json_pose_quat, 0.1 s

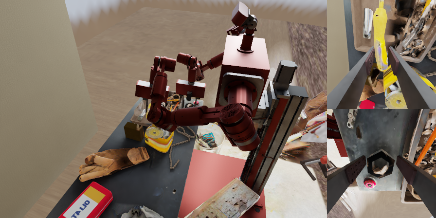R 232 -134 25, 1 0 -100, 100 0 1, 64. L 416 52 101, 16 -1 -99, -98 -13 -15, 27. Camera 86 934 865, 21 -75 -63, -96 -27 -1
{"right": {"position": [0.232, -0.134, 0.025], "rotation": [0.006, 0.708, 0.707, 0.003], "gripper": 0.064}, "left": {"position": [0.416, 0.052, 0.101], "rotation": [0.048, -0.750, 0.657, -0.063], "gripper": 0.027}}

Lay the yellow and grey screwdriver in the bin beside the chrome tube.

{"right": {"position": [0.229, -0.133, 0.025], "rotation": [0.002, 0.709, 0.705, -0.001], "gripper": 0.062}, "left": {"position": [0.439, 0.027, 0.079], "rotation": [0.052, -0.755, 0.650, -0.073], "gripper": 0.000}}
